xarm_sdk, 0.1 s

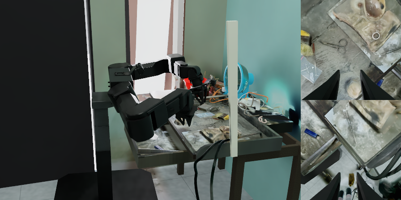R 399 -286 138, 20 28 -94, 81 -58 0, 27. L 550 -27 147, 26 -27 -93, -59 -80 7, 34. Base. Camera 26 -1754 806, 13 93 -34, 99 -14 0
right.set_servo_cartesian([398.6, -286.4, 138.2, 179.9, -20.1, 54.6])
right.set_gripper_position(227)
left.set_servo_cartesian([550.1, -27.0, 146.8, 175.8, -21.8, -34.7])
left.set_gripper_position(292)
base.move(0.0, 0.0, 0.0)

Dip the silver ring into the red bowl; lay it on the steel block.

right.set_gripper_position(237)
left.set_servo_cartesian([548.6, -56.4, 147.0, 175.4, -21.4, -39.6])
left.set_gripper_position(298)
